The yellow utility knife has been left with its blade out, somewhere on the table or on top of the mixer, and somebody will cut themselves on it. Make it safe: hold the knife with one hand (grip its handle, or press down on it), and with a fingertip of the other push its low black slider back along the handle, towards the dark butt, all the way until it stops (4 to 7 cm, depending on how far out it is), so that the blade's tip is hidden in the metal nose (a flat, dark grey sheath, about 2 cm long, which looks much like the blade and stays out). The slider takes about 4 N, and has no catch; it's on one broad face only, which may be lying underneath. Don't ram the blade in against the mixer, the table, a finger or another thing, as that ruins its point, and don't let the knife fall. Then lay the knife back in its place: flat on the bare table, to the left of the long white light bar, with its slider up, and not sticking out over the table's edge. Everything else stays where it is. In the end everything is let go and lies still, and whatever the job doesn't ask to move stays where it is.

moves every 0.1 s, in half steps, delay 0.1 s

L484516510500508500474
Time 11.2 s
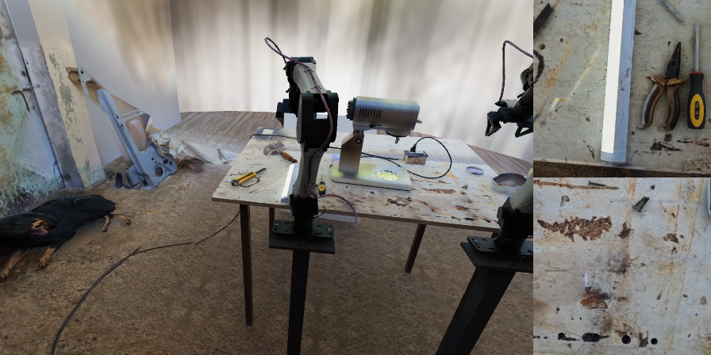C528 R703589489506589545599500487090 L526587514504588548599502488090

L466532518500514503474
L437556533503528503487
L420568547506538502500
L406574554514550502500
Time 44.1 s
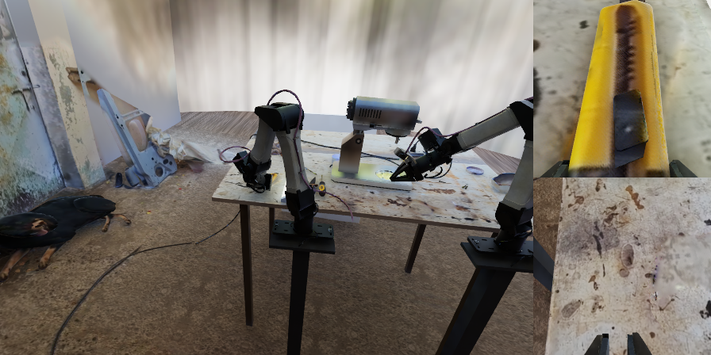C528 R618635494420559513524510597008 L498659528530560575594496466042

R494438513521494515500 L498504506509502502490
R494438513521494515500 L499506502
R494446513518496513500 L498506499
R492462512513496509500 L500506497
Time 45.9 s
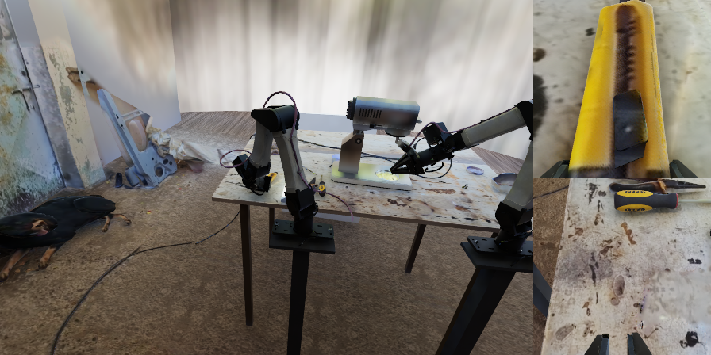C528 R617627496416551516520502598008 L497661529530556578594499465042

L501500498497500500523
L501500498497500500523
L501500498500500500520
L496498505
L496498505
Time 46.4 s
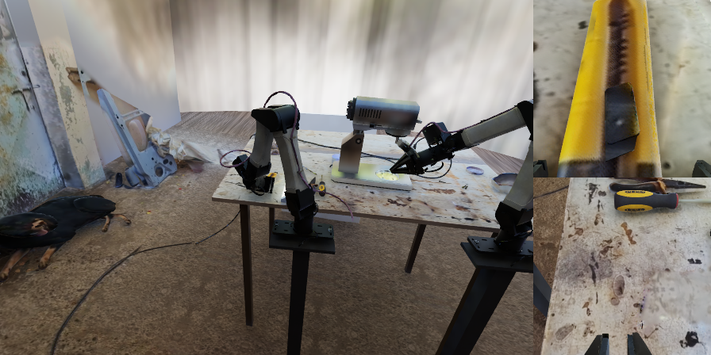C528 R617627496416551516520502598008 L498661528530557576593498465063

L496498505
L496496505
L496498505
L496474505
L496452505
L495416490
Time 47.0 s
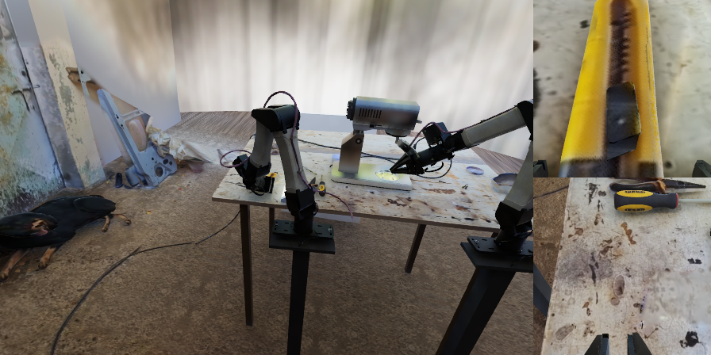C528 R617627496416551516520502598008 L498661528529558576594498466063

L493384481
L488378477507504501500
L490388478507506501500
L502418483505510497500
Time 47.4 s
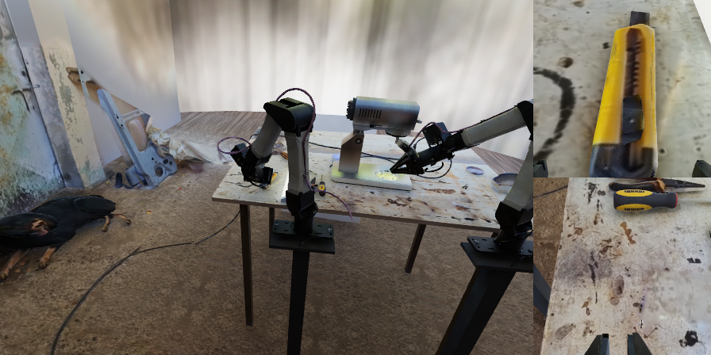C528 R617627496416551517521502598008 L494647524524560577595499470063

L510436488507512495500
L513452498510512495500
L512456508513512498500
L510456513516512500500
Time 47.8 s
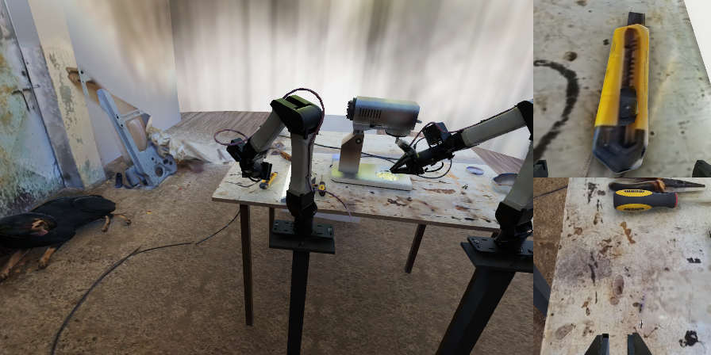C528 R617627496416551517521502598008 L494643520526562574596495471063

L506452518519512503500
L503450521520512504500
L500450521520512504500
L501456520519510503500
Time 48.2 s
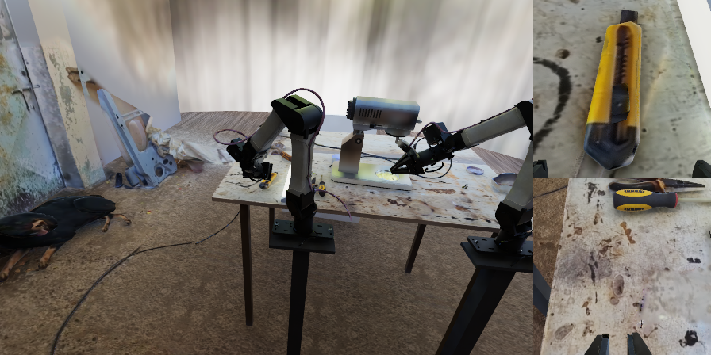C528 R617627496416551517521502598008 L495642520527562574595495469063

L504472511513506500500
L506490505507504498500
L502496501
hold
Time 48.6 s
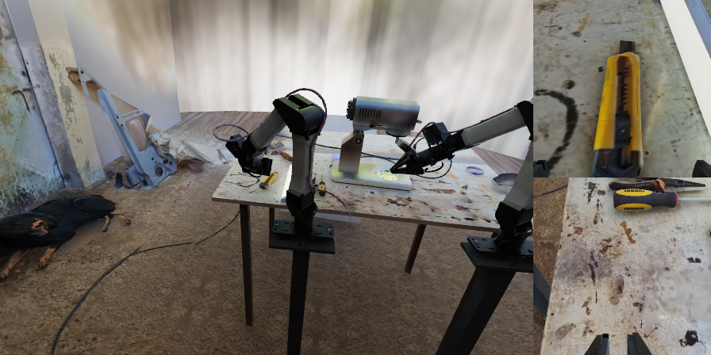C528 R617627496416552516521503598008 L495637522529557577594498466063

hold
L497504500
hold
hold
hold
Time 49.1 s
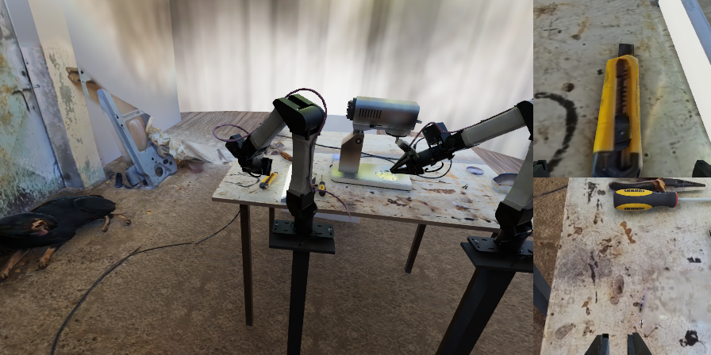C528 R617627496416552516521503598008 L495637522530556577594498465063

hold
L500504500
L500504500
L500504500
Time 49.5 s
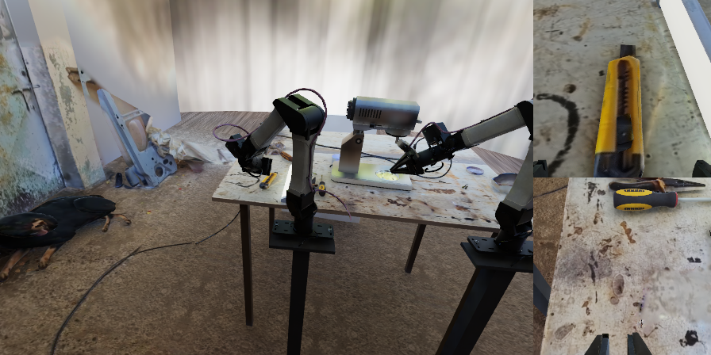C528 R617627496416552516521503598008 L495637522529556577594499465063

L500504500
L501504498
L501504498
L501504498
L500504500
L501504498
L501504498
L500504500
L500504500
L501504498
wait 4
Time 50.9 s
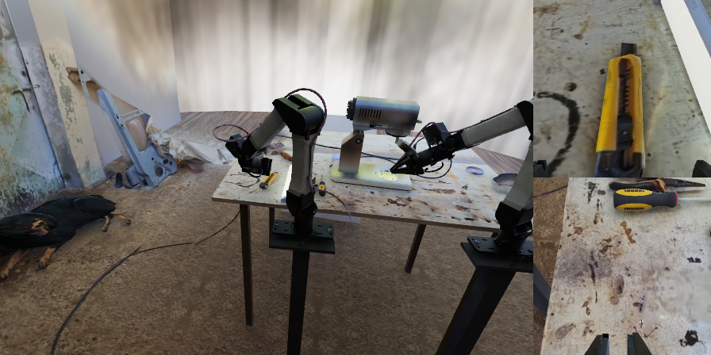C528 R617627496416552516521503598008 L495637522529557577594499466063

hold
hold
hold
hold
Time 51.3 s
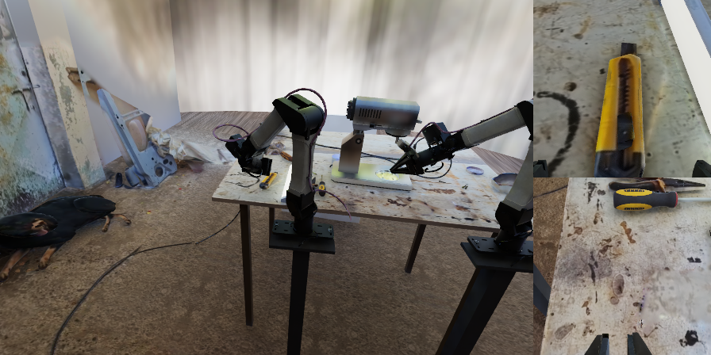C528 R617627496416552516521503598008 L495637522529557577594499466063

done
